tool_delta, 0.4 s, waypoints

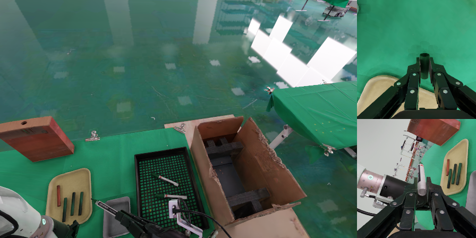R -133 570 93, -91 9 41, 23 92 31, 13. L -328 744 35, -4 100 -5, -60 -7 -80, 13. Camera 778, 6 75 65, 100 -7 0

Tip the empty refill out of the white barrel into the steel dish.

R499499500500500500487 L502501521500500501487
